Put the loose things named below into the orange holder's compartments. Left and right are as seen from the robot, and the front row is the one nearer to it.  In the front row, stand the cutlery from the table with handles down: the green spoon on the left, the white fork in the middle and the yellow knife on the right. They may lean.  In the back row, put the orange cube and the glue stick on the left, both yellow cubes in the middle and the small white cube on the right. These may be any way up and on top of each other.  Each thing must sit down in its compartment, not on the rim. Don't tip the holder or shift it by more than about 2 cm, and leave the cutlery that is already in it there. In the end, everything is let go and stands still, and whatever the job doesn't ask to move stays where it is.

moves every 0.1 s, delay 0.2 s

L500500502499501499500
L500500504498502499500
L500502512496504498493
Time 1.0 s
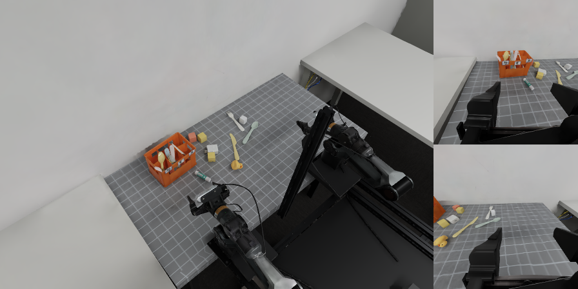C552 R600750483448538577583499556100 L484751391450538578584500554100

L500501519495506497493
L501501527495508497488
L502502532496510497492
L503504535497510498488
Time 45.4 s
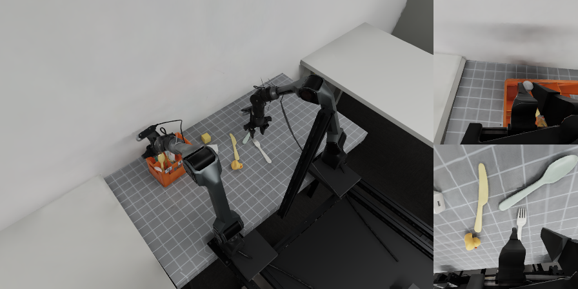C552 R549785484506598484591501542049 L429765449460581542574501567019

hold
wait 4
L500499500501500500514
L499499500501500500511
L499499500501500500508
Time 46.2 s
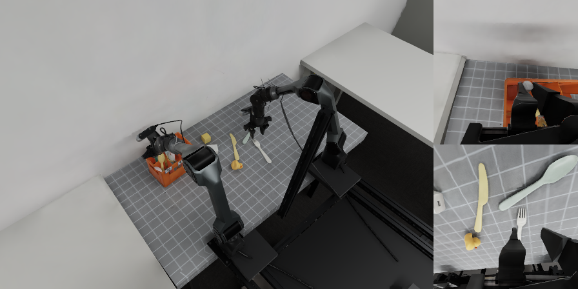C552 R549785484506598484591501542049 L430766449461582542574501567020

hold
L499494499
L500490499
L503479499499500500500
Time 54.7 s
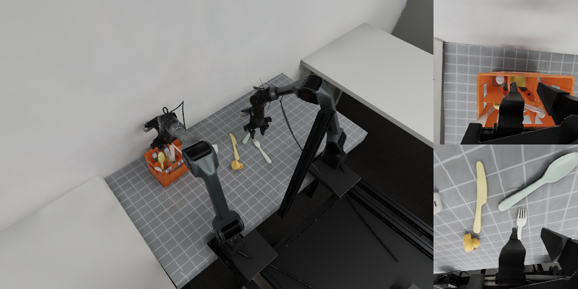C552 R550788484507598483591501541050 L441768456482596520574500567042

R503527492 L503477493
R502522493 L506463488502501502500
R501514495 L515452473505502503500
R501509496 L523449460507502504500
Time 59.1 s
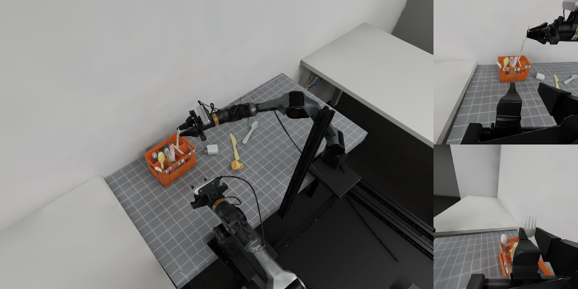C552 R461727443408510462461488591025 L482741392450538578584500554046

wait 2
R500503500
R500507500499500501490
R499518501
R497529503
R495543504
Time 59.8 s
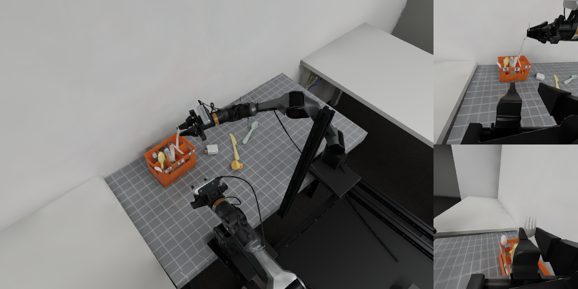C552 R461725442408507462461487591025 L482741392450538578584500554046

R494551506
R494552506
R495550506
R495546506
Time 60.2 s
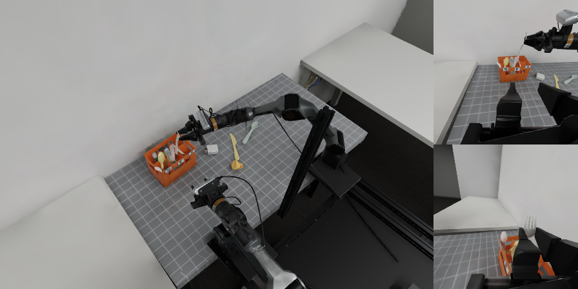C552 R460737443408507462461487591025 L482741392450538578584500554046

R495543505
R495538505
R495533505
R496525504
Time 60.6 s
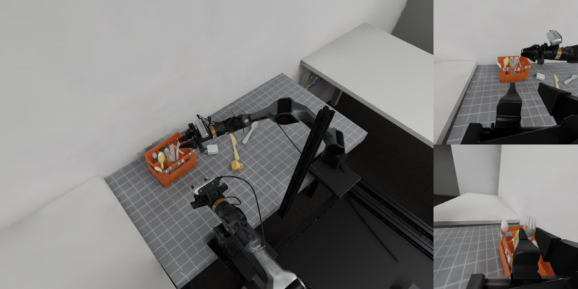C552 R458751444408509462461488591025 L482741392450538578584500554046

R497519504
R499512503
R499507503
R500505502
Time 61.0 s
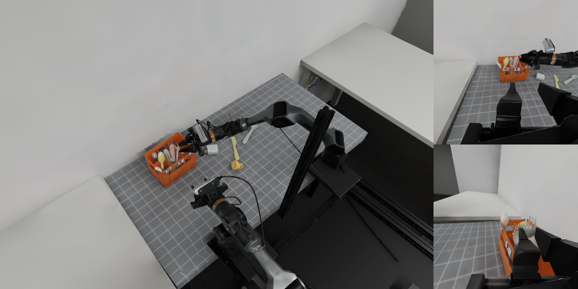C552 R458756444408509462461488591025 L482741392450538578584500554046

R500505502
R500506502
R500506502
R500506502
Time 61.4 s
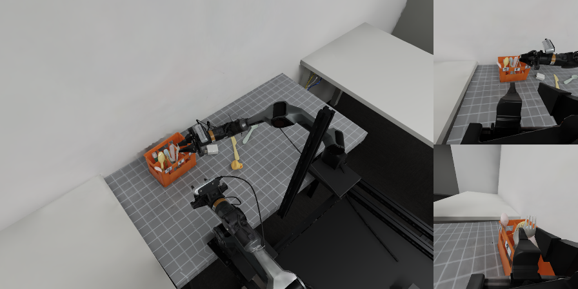C552 R458756445408508462461488591025 L482741392450538578584500554046

R500505502
R500503501
hold
hold
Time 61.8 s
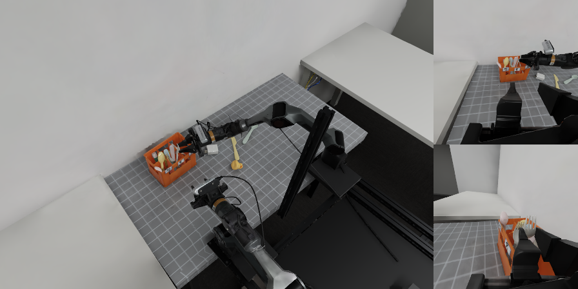C552 R458758445408509462461488591025 L482741392450538578584500554046

hold
R500500500500500501514
R500500500500500501512
R500500500500500501509
hold
R504498501
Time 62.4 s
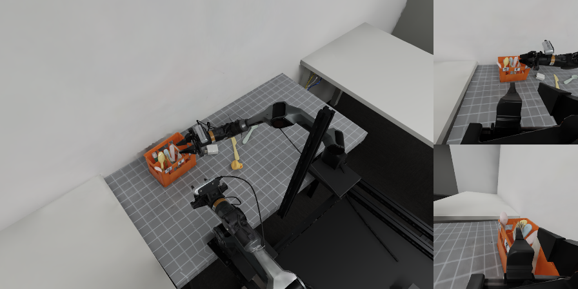C552 R458757445408508462462488591036 L482741392450538578584500554046

R507495502
R516489506498502497500
R522481510497503496500
R525482518491509491500
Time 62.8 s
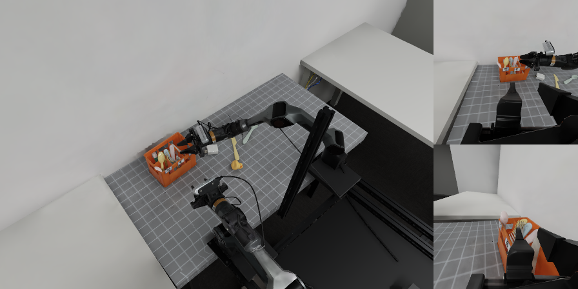C552 R460758445408509462462489592036 L482741392450538578584500554046

R525487524485514487500
R526500532479521480507
R527510538476526476507
R531517543474529474507
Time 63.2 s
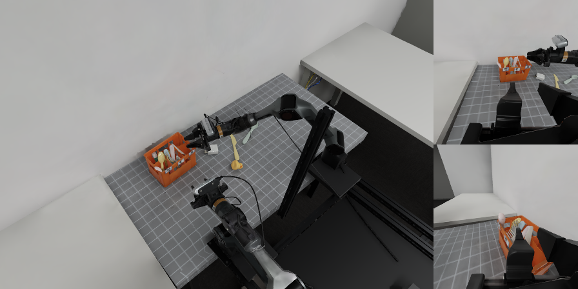C552 R468752452405516473473504596038 L482741392450538578584500554046

R535520546474531474500
R540523548474532475505
R543524548475532476500
R548526548476533476506
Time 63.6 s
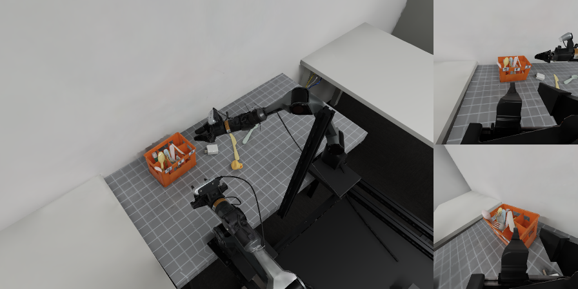C552 R478757466408538497511534593047 L482741392450538578584500554046

R551526547476533476500
R555526546476534477505
R558526545476535477500
R561525542477535478500
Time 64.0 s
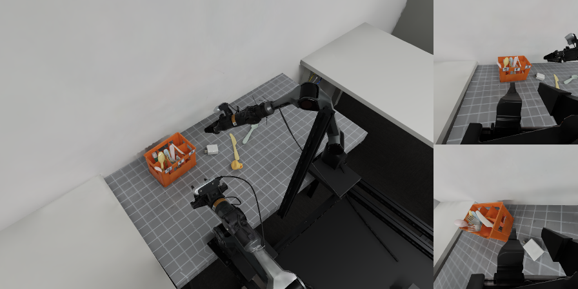C552 R493765481423562516553548570053 L482741392450538578584500554046

R563525539477535478500
R563523536477535479500
R563520534477535479500
R562515532478536480500
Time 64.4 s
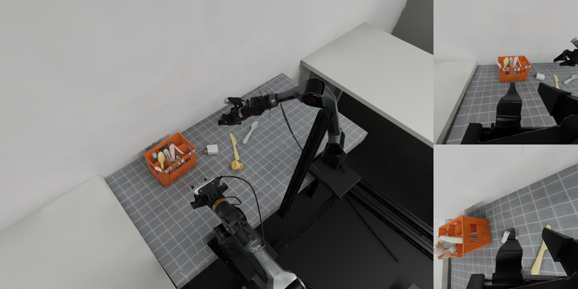C552 R513773495449583524585544530055 L482741392450538578584500554046

R562513531478536480500
R563514528478536480500
R564516526477536479500
R557518520479531481500
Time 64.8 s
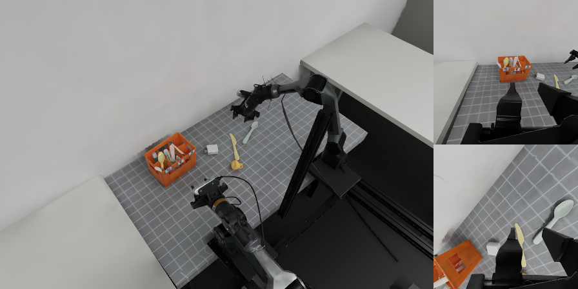C552 R532776506476595518595527484055 L482741392450538578584500554046

R549520515482527484500
R533519507487518489500
R521518502492511492500
R511511498495505495500
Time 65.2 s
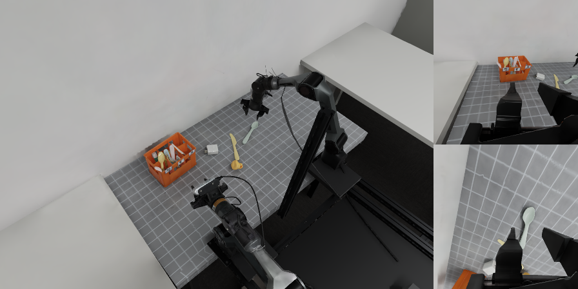C552 R547782513495600504587506452055 L482741392450538578584500554046

R506505497497502497500
R505501497
R504500498
R504500498
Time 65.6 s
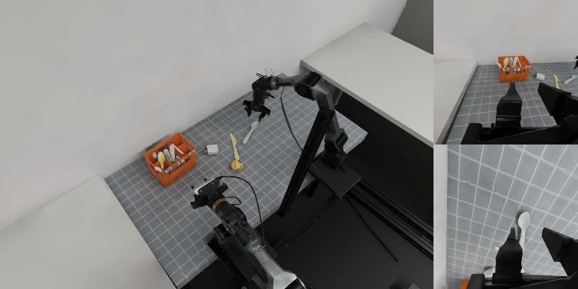C552 R549785513497600501586503448055 L482741392450538578584500554046

R504500498
R504500498
R503501499
hold
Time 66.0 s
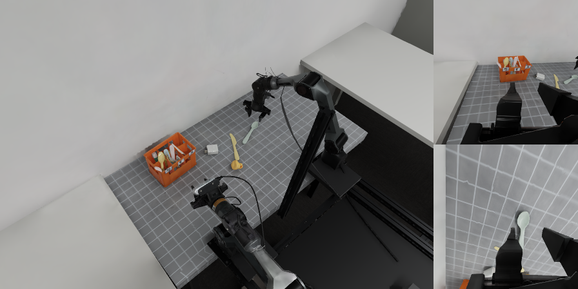C552 R549785512498600500586501448055 L482741392450538578584500554046

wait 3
R500503501
R500506500
R501515501
R501522502
